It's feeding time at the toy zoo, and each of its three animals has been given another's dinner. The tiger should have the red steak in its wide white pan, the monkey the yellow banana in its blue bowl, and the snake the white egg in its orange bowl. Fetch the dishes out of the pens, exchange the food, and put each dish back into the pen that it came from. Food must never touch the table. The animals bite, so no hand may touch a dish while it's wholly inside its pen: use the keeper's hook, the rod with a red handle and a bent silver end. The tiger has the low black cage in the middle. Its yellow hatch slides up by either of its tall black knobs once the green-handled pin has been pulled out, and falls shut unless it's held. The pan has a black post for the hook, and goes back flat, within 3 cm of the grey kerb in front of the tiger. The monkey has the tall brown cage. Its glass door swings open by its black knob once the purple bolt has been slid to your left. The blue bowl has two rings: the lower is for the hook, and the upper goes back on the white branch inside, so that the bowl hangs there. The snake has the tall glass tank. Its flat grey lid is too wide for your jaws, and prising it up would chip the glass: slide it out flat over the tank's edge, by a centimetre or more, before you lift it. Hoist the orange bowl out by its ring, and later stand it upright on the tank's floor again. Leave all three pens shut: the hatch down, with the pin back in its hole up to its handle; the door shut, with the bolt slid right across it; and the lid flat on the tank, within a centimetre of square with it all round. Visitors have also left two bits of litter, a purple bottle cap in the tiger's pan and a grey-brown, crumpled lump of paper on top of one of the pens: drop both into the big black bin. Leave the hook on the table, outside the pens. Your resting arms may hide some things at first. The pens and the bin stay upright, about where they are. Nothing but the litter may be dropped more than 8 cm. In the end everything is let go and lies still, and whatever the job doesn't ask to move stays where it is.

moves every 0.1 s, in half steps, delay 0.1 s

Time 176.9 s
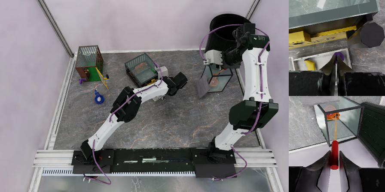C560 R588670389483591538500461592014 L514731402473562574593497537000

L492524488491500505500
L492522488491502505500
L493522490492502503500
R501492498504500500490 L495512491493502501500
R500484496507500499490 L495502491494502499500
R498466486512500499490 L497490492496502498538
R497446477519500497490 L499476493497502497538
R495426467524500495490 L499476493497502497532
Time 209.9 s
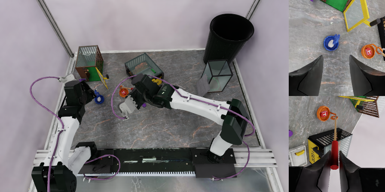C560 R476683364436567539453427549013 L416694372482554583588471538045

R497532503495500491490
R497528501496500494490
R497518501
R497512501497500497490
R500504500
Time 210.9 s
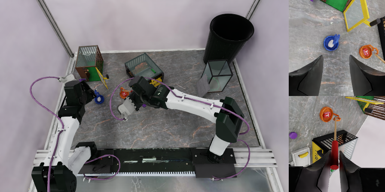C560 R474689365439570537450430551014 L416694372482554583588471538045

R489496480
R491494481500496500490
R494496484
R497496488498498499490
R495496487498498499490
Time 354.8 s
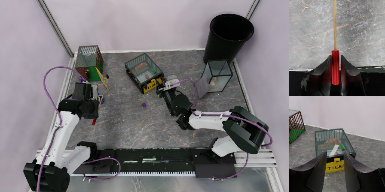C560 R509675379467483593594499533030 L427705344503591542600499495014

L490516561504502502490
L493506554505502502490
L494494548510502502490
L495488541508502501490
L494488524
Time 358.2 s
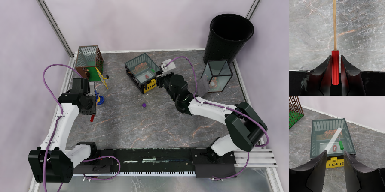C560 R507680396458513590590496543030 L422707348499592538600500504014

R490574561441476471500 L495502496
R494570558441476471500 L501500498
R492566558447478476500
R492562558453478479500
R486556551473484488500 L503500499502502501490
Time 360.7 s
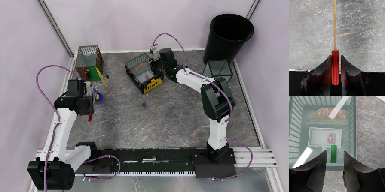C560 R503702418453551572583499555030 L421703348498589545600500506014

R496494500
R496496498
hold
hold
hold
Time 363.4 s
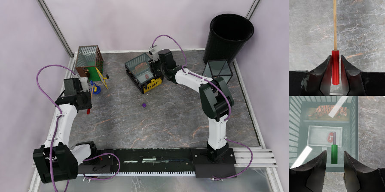C560 R502706418453553571583499555030 L414709364498582558600500505014

R496522498 L476472597521498503490
R498516499 L484460585519498502490
R498514499496498498470 L486450595519498502490
R496514498496498498470 L489450598518498504490
R498514499496498498481 L492462602514496502490
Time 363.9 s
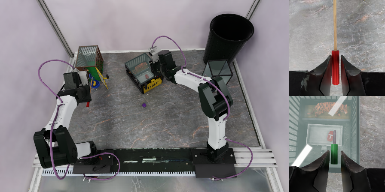C560 R502707418454554570583499555011 L411708376497579561600500505014

R498514499496498498490 L493470600510494502490
R498514499496498498490 L494470601510494502490
R498512499496498498490 L494466602510494502490
R499504497498498499490 L492466602510494502490
R500496496500500500490 L493470598508496501490
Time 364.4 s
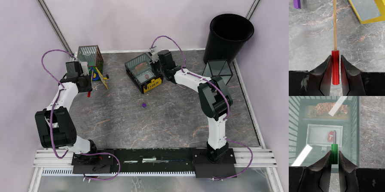C560 R502707418453554570583499556011 L411708389497580560600499505014

R502480495504500502490 L497476589504496500490
R502464495505500502490 L499482581502498501490
R502452495507500503490 L498482574
R502442495510500507490 L496482564497498501490
R502440495510500507490 L495482546
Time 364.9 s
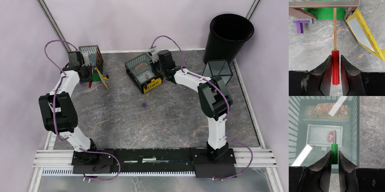C560 R502707419453554570583499556011 L411708404498579561600499505014

R501440494510500507490 L495482540
R502440495510500507490 L497482531
R502440496510500507490 L497482531
R502442496510500507490 L497482531
R502442496510500507490 L496482529
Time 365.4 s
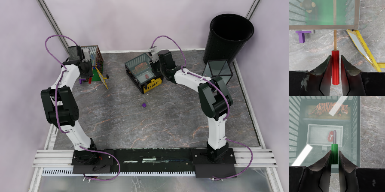C560 R502707418453554570583500556011 L410707410498580560600499505014

R502440496511500505490 L496482529
R501444498511500505490 L498482530
R501460498509500504490 L497482525
R500486500 L497488521
R500508500 L498490514
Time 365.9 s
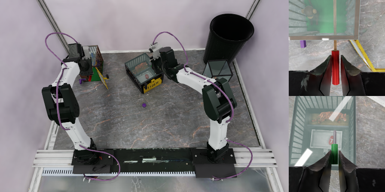C560 R502697418451548573583499556011 L409706413498580560600499505014

R500518500 L499490513
R500518500 L499490513
R499516502 L499488513
R499512502 L499488513
R498510504 L499490513
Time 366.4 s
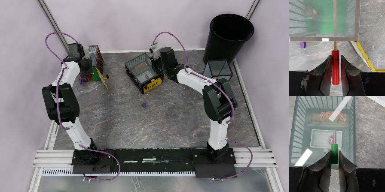C560 R502698418452549573583499556011 L409707414498580559600499505014

R499510502 L499492508
R499512502 L498496504
R500512500
R500512500
R500510500
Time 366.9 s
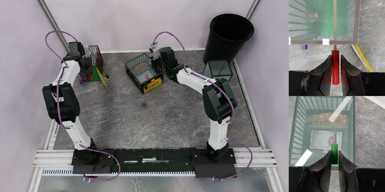C560 R502698418451548573583499556011 L409705415497580560600500506014

R500506500
hold
hold
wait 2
R507508484500502500490
R513518466499504502490 L500502500
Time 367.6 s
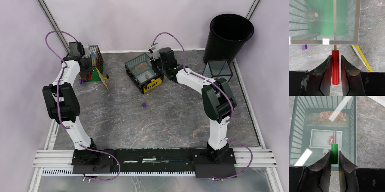C560 R502700418452549573583499556011 L409706415497580560600500506014

R523518440501506503490
R529490425507508508490 L500504500
R525462434510508511490 L500504500
R526466433510508513490 L500504500
R526470437510508513490 L500504500
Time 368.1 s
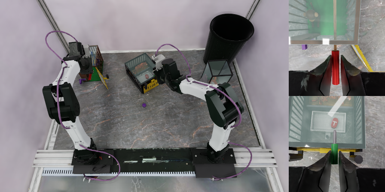C560 R507707405454551572583498555011 L409706415497580560600500506014

R527472440510508513490 L500504500
R526470433510506511490 L500504500
R522474431512502512490 L500504500
R516474444512502512490 L500504500
R513482462514502513490 L500504500
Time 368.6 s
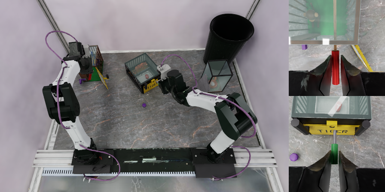C560 R513710389453549574584498555011 L409705415497580560600500506014

R508492482515502515490 L501504498
R506516492512502512490 L501506498
R502526496508502510490 L501506498
R494520508507502510490 L501506498
R492514512505502509490 L501506498
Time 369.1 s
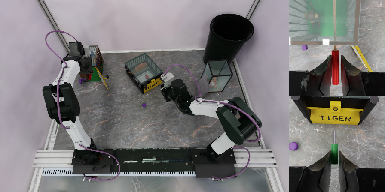C560 R515715385452546575584497555011 L409705416497580560600500506014

R488504517505502509490 L500506496
R486492522505502509490 L502506496
R482486525505502509490 L502504496
R481482527505502509490
R480470530507502510490
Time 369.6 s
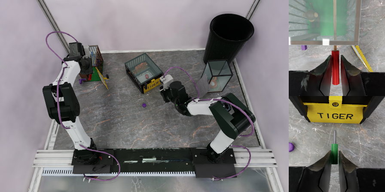C560 R514720386452546575584497555011 L409706415497580560600500506014

R476460535508502510490
R476458535508502510490
R479462532507502510490
R485470524505502509490
R487474518505502509490
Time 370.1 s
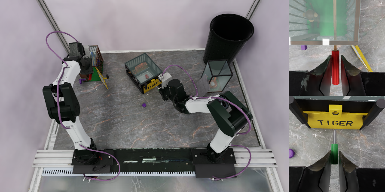C560 R512718389452544576584497555011 L409706415497580560600500506014

R490474517503502508490
R490474517503502508490
R491474516505502509490
R491476516503502508490
R491476516503502508490
R492476514504502506490
R493484510502502505490
R498494504
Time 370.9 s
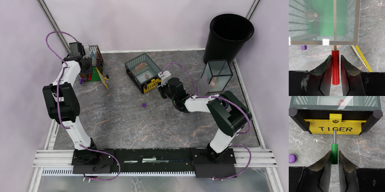C560 R510715391451541577584499554011 L409706415497580560600500506014

hold
hold
R499500502 L494500499498498499490
R496498505 L487502499
R494498508 L477504496498494499490
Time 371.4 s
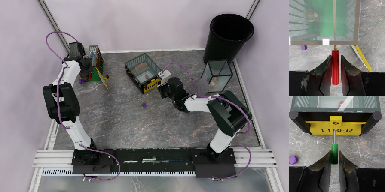C560 R510715391451541577584500554011 L409706415497580560600500506014

R492498512502500501490 L467506496498492499490
R495502511 L464510497496490500490
R496504509 L458512496496490500490
R498500505 L462512496496490500490
R498498505 L469508497498492499490
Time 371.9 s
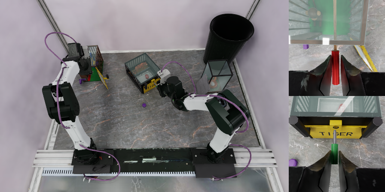C560 R509715393451541577584500554011 L407708415495581558600500508014

L480502500
L490500502500498500490
L489502504
L489504506
L489510506
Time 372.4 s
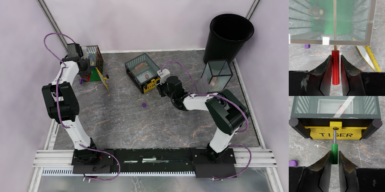C560 R508715393451541577584500554011 L406708414495581558600500509014

L489516506498498499490
L489516506
L489514506
L489508506
L489504506
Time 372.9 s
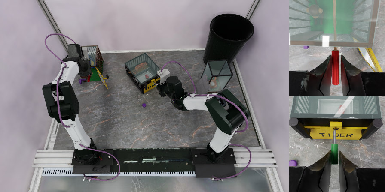C560 R508715393451540577584500554011 L406710414495582557600500509014

L489504506
L489506506
L489504504
L489504504
L491500500
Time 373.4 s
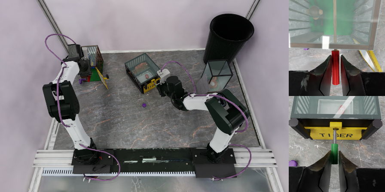C560 R508715394451540577584500554011 L405711415495582557600500509014

L493500501
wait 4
L506500501
R499500502 L512500503
R498500504 L521500507500504500490
R496500505 L526500510500506500490
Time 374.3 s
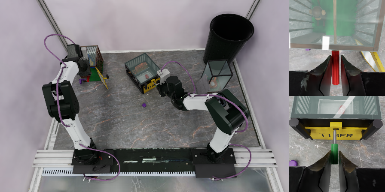C560 R508715394450540577584500554011 L404711415495582558600500510014

R496500505 L530498511502506501490
R498502505 L533496510502508501490
R495502506 L534492511504508502490
R495500506 L533492510502508501490
R495498506 L530492507502506501490
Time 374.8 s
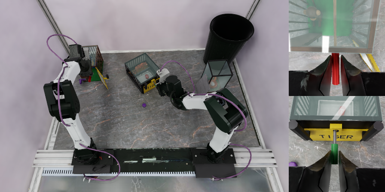C560 R508715395451540577584500554011 L407712416496582557600500507014

R496496505 L529490504502506501490
R497498503 L523490502
R497498501 L520490500
R496496498 L515490500
R496498498 L515492500
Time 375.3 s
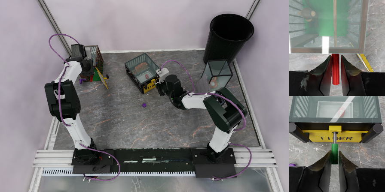C560 R507715395451540577584500554011 L409712416497582557600500506014

R498496499 L515490500
L515490500
R498498499 L513490499
L509492500
L503492499
L498492499
L498492499
